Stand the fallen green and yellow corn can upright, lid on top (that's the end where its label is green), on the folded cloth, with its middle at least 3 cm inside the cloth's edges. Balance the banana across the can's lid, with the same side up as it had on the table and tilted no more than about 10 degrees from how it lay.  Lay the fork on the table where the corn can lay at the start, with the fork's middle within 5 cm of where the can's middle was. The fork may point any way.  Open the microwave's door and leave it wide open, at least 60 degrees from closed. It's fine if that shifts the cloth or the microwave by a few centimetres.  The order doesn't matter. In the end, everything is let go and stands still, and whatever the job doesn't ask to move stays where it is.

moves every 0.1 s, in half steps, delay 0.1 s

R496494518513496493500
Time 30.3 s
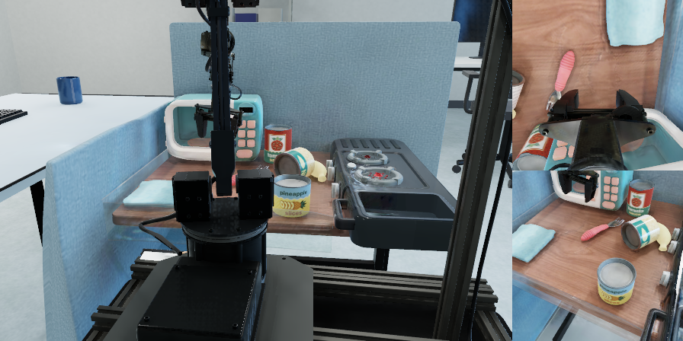C519 R473555454489599502402489518052

R489480536526492484500
R488474545534492482491
R486474543532492482491
R485480524519494489495
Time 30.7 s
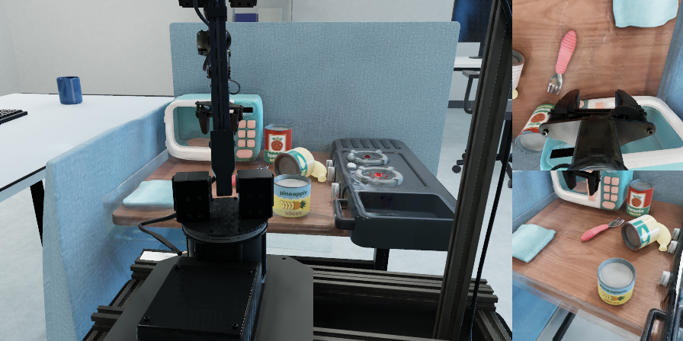C519 R474553460498599517401495514047

R488484521513496493500
R492486526511498496500
R494488525509498497500
R498496518505500496500
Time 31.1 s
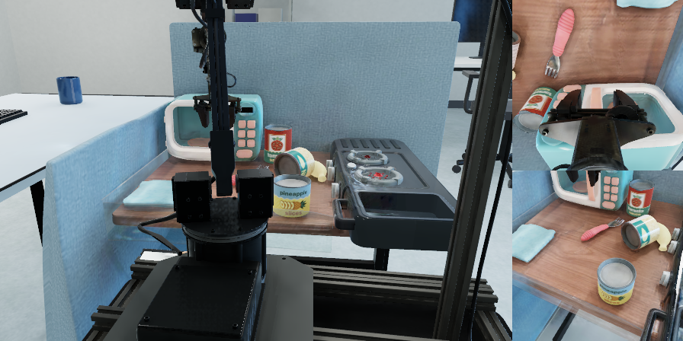C519 R473550465500597525401498511044

R501496515
R505494513
R507494513499502498500
R508496510
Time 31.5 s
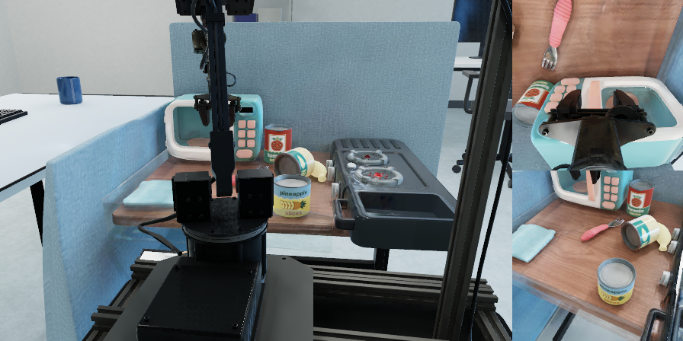C519 R473550468501596527401498511044

R507498508
R506496504499502498460
R503494501501502497460
R500494500501500497471
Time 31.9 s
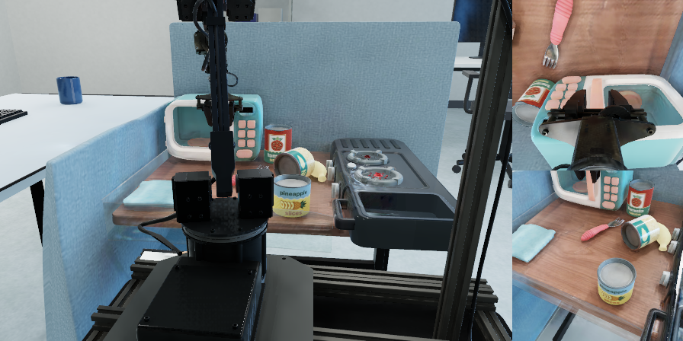C519 R474551470502597525401499512024

R499492498501500497483
R499494498501500497482
R497492499502500499482
R497494499
R497496499
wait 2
R485498482502514499490
R470498464502528499490
R467498454502536499490
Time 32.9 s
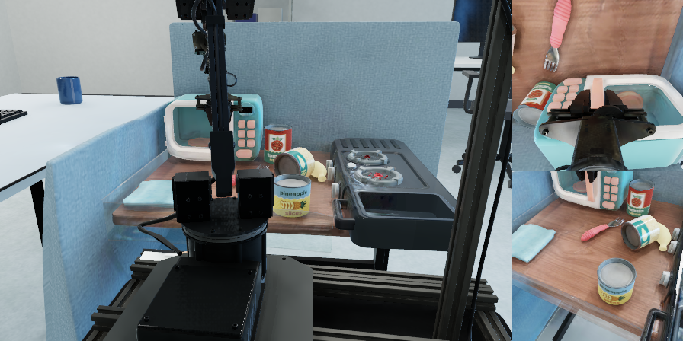C519 R474551468504597525402499519019

R469496456502536499490
R465498455500536500490
R465498455497534499490
R464500458497534499490
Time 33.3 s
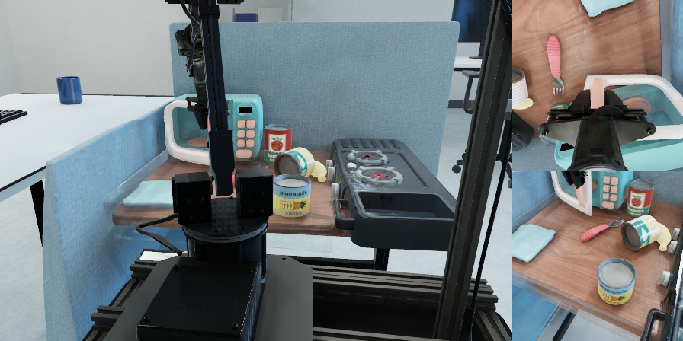C519 R469551460511597523412499547019

R460502459497536499490
R457502462497536499490
R456502465497536499490
R452504466497536499490
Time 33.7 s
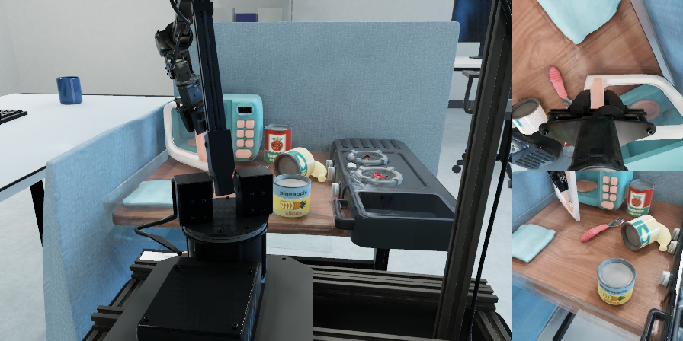C519 R463551454518597519429499570019

R451504471497534499490
R448502474498534501490
R449502476497534499490
R463498486498518501490
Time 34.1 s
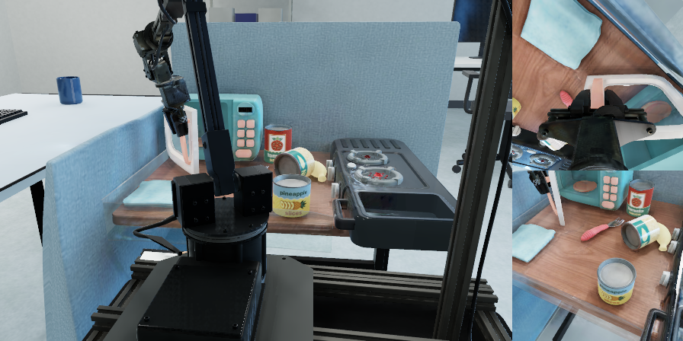C519 R454550447523597512455500589019

R467500491498516501490
R467500491500520500490
R461500491500522500490
R475500494498510501490
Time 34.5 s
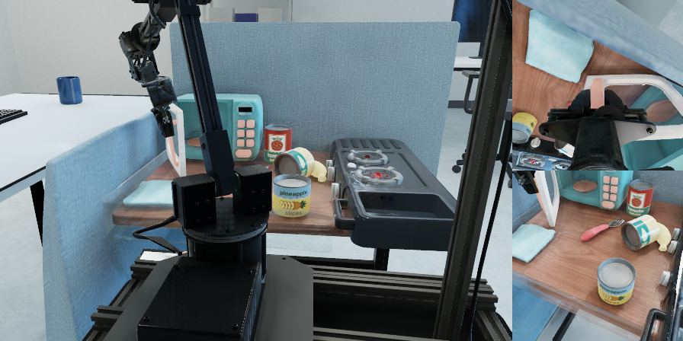C519 R450550446524597509467500594019

R477500495497506499490
R478498497500510500490
R475500496500510500490
R477500495500510500490
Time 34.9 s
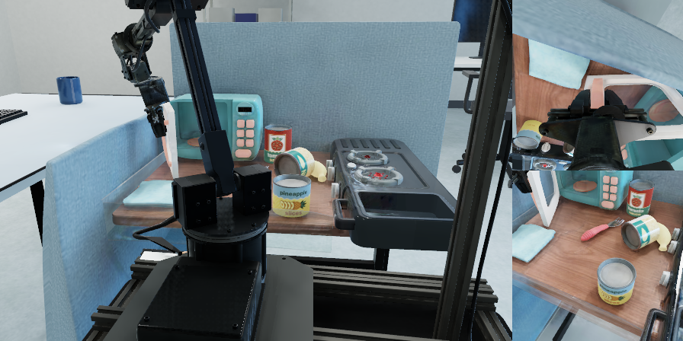C519 R446551446525597506476500597019

R476498494498510501490
R477498495498510501490
R483500495498506501515
R490498495500500500515
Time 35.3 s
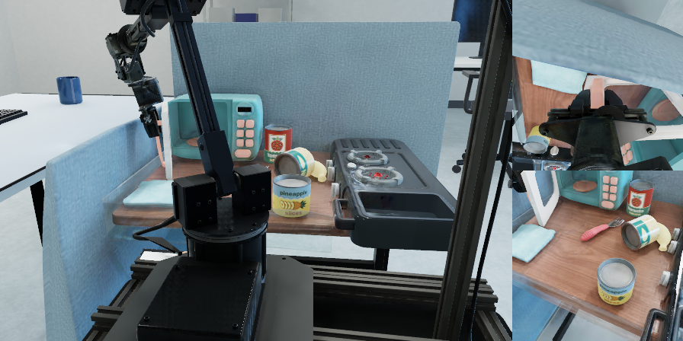C519 R444550446526597504483500599019

R492498496500498500513
R493498498
R496498499
R496498499
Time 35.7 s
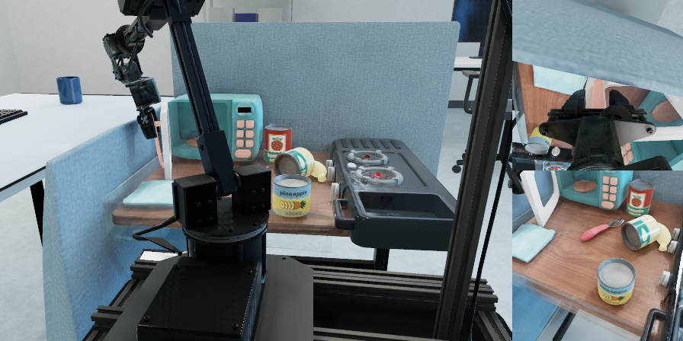C519 R443550445526597504483500599033

hold
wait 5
R495462498
R489426493501500502500
R493406479501486508500
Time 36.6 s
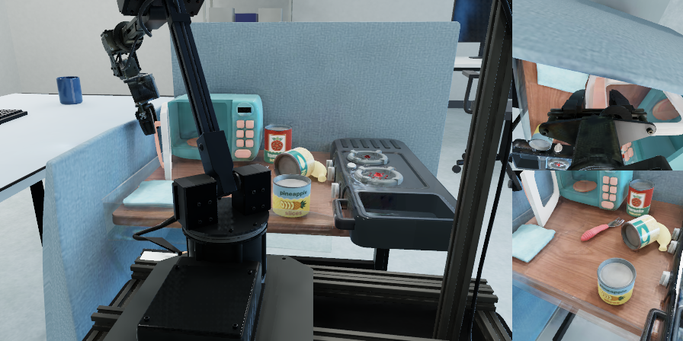C519 R443547445527596502484502599033

R502404463498474511500
R534432475501478515507
R564468494502482512508
R578492504500484511505
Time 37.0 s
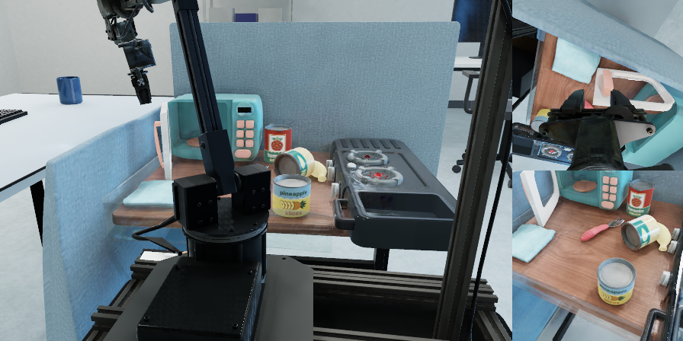C519 R444533440520598505467502594037

R565496509501496508500
R565502509500498506500
R571508509500488506500
R581514507498488507500
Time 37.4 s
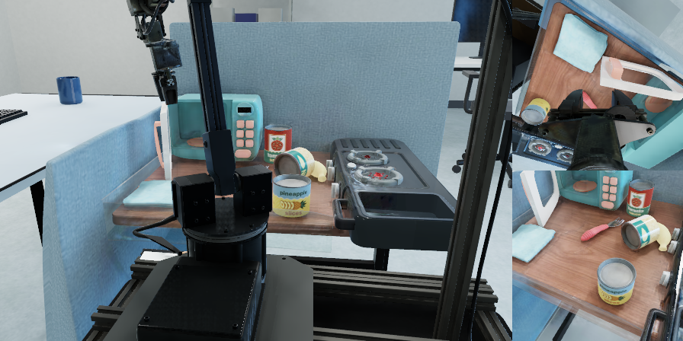C519 R455534441516599505457503590040

R590510508498490507506
R590510508498490507506
R589512506498492507500
R589516506498492507500
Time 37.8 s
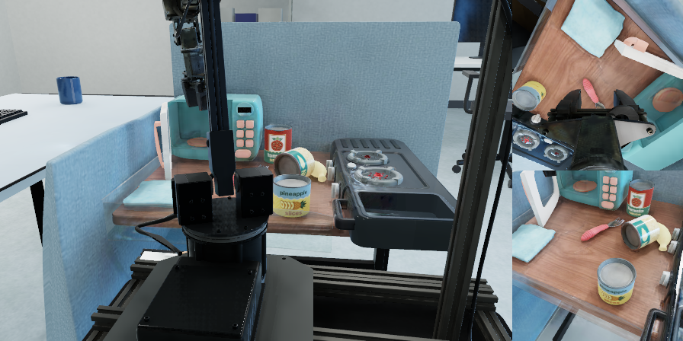C519 R469537442511599503446503584045

R589518505498492507500
R589520505496492508500
R560514502
R561514504499498504506
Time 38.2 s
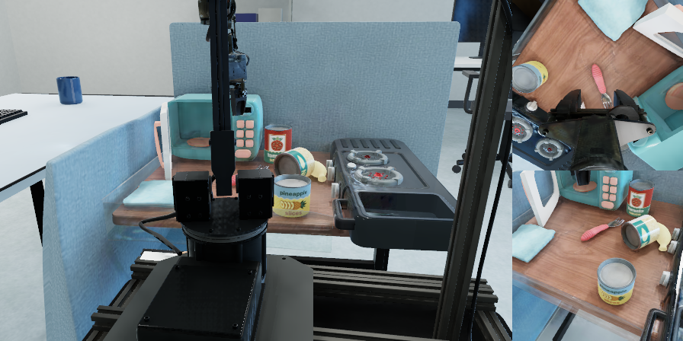C519 R483539443506600501438503579045

R570518507500488506506
R581520507498488507500
R586532508498492505500
R583542507499492503500
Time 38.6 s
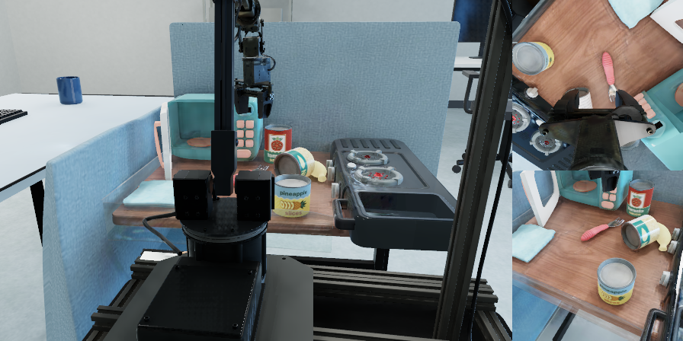C519 R494541443502600501430501571050

R573540508501492502500
R553528505500496500500
R543526506500498500500
R536528506502494499500
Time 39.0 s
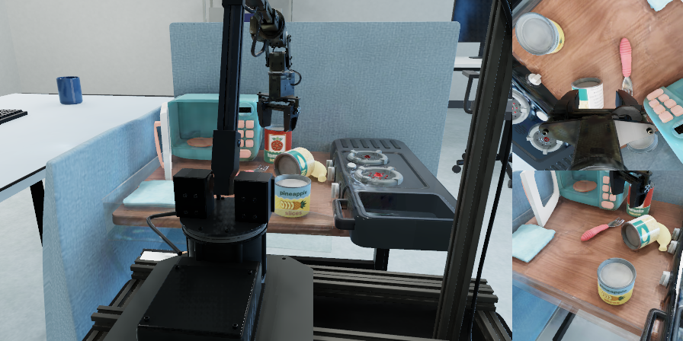C519 R505547444501600500425501566050

R534528505502496499500
R530524502501498502500
R527520503500496500500
R523516505
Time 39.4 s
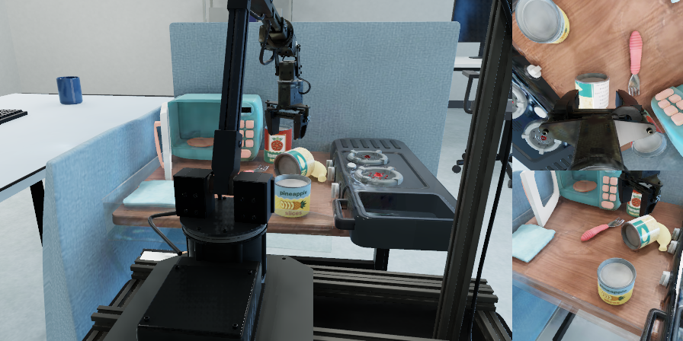C519 R509552445501600499422501562050

R520514503502498499500
R520514503
R520512503504500499500
R520512503502498499500
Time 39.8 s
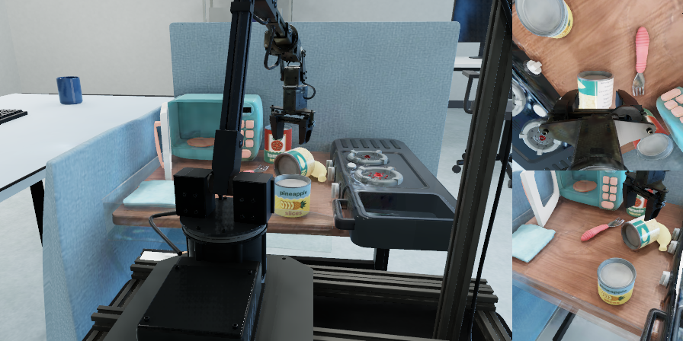C519 R511554446501600500420501561050

R515508501
R511506500
R508502499
R506500500
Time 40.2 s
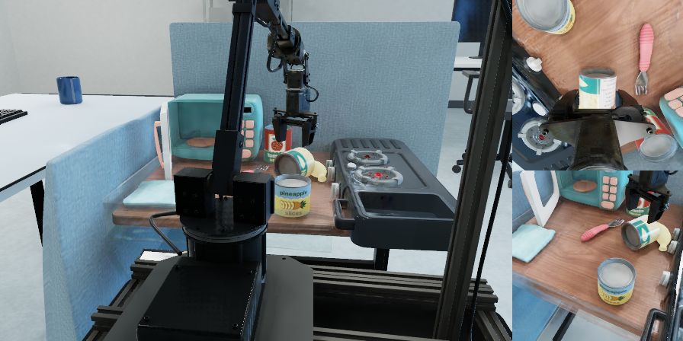C519 R513555446501600500420501560050

R509502501
R506502500
hold
hold
hold
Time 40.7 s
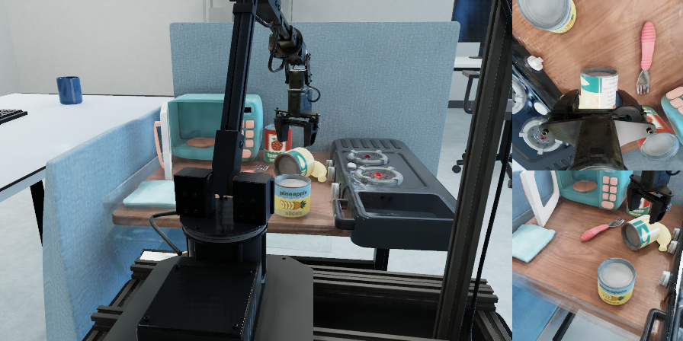C519 R514555446501600500420501560050

hold
R494520500
R485540501499496503500
R487542500
R489538498
R476518479500490500500
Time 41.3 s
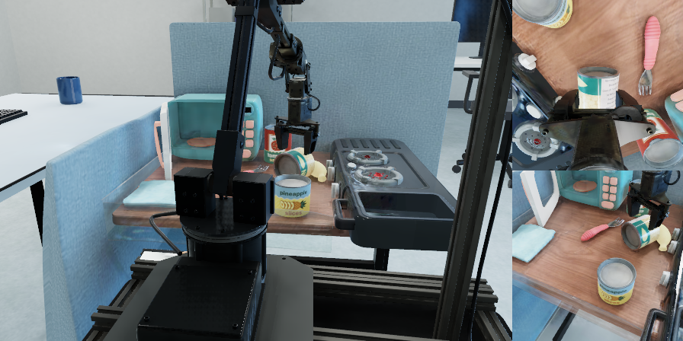C519 R514560447501600502420500559050

R456502460500478500500
R445494452498472501500
R441496453498470501500
R440496456500470500500
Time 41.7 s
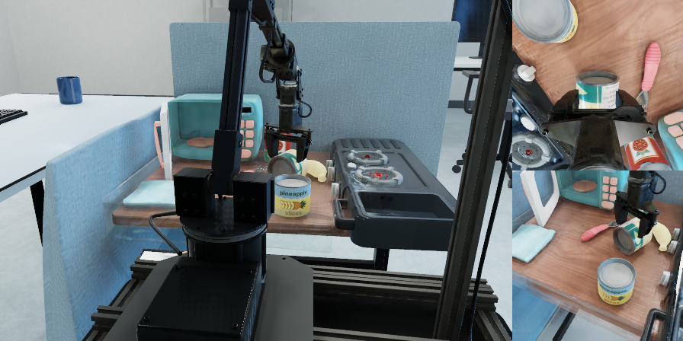C519 R508562441501600502413500549051

R438498456500470500500
R436498457500468500500
R434496458500468500500
R431498461500468500500
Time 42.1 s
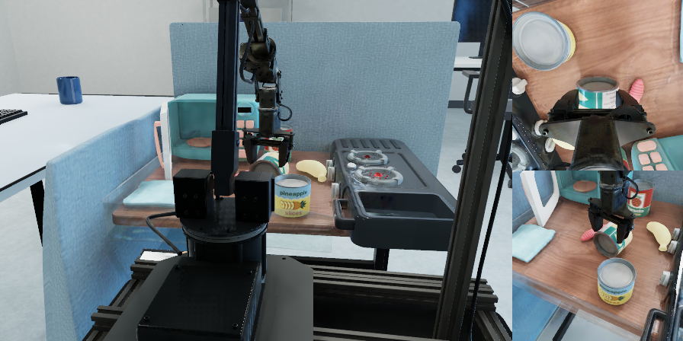C519 R498562433500600503405499532051

R430498465500466500500
R426498471498466501500
R424498476498466501500
R448500485499444498500
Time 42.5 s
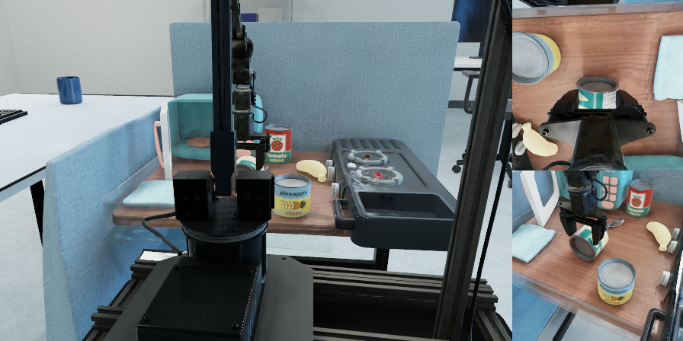C519 R486562427500600502401499513051

R473502490499424498500
R487500494499422498500
R494500494497424499500
R494500496498424501500
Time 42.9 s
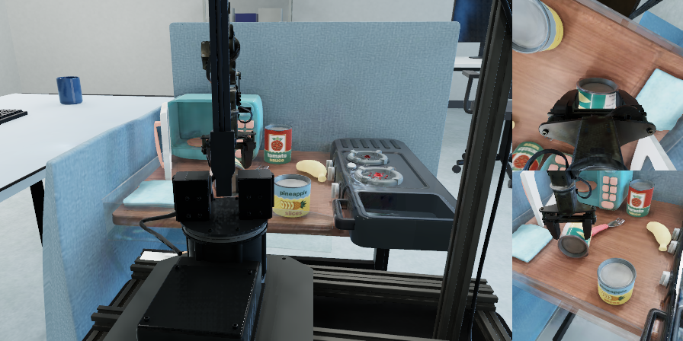C519 R481561426499600503407501462051

R494502496498424501500
R495502493499424498500
R495502493499424498500
R495502493497424499500
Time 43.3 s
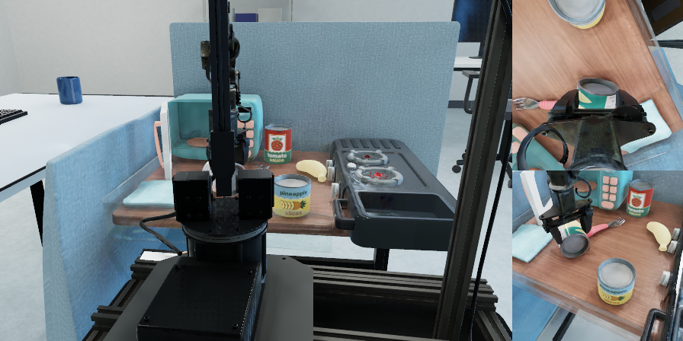C519 R481561426499600503443502418051

R495502493497424499500
R472500493499446498500
R447498495500468500500
R433502490496470499500
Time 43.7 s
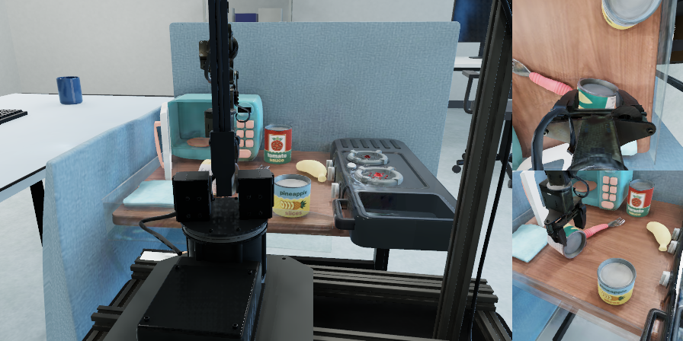C519 R479561426499600503482503402051

R430506487493468498500
R462480488496480499500
R496450495500492500500
R521458495500500500489
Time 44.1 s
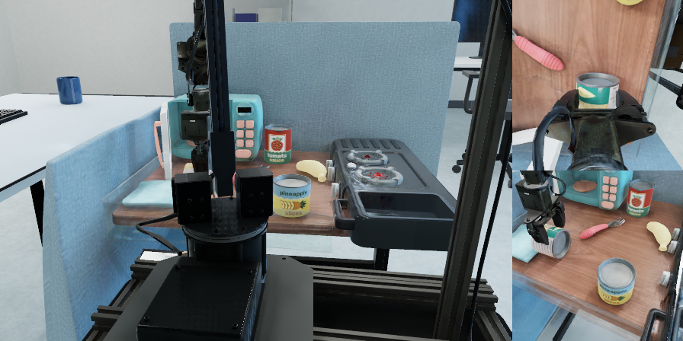C519 R471561424499600498497498400051

R532474495502500499489
R538486493500502500482
R535492492498502501488
R529494492498502501493
